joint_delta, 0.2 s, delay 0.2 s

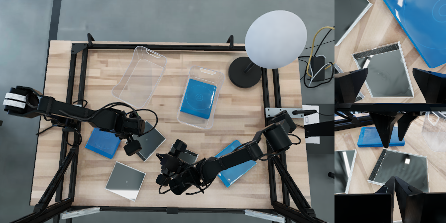R joints 28 129 86 -6 44 37, -148 59 82, 39 75 -53, 90 -45 2, 0. L joints -8 89 49 -37 11 -40, -76 181 59, -22 -19 -96, 83 48 -28, 79. Camera -146 25 1012, 20 0 -98, 2 -100 0

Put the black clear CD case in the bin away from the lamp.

R509528519519509503500 L504519508498509483501
